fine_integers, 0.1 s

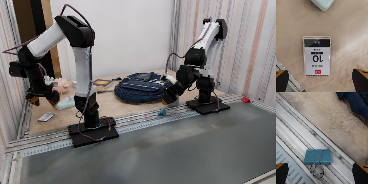R -10 -59 80, 46 45 -77, 67 -74 -2, 79. L 181 480 74, 17 -12 -98, -56 -83 1, 77. Camera -761 425 457, 85 -38 -36, -41 -91 0
-1003,-5857,8019,-25449,-9773,-9144,7853,18052,47982,7393,29233,-9018,3013,7681

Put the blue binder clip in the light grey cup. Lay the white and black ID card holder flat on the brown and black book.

-976,-5879,6911,-25652,-10206,-9312,7797,18025,48044,6820,29252,-8981,3022,7760
